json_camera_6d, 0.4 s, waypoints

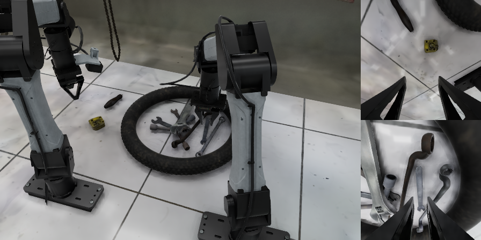R 85 2 912, 0 76 65, 98 13 -16, 26. L -328 -92 873, 0 76 65, 48 57 -66, 64. Camera 641, 0 -75 -66
{"right": {"position": [0.085, 0.002, 0.912], "rotation": [0.205, -0.632, 0.747, 0.979, 0.134, -0.156], "gripper": 0.026}, "left": {"position": [-0.328, -0.092, 0.873], "rotation": [0.876, -0.314, 0.366, 0.482, 0.575, -0.661], "gripper": 0.064}}

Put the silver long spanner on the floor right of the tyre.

{"right": {"position": [0.085, 0.024, 0.930], "rotation": [0.213, -0.627, 0.750, 0.977, 0.137, -0.163], "gripper": 0.027}, "left": {"position": [-0.328, -0.092, 0.873], "rotation": [0.876, -0.315, 0.366, 0.483, 0.574, -0.661], "gripper": 0.064}}
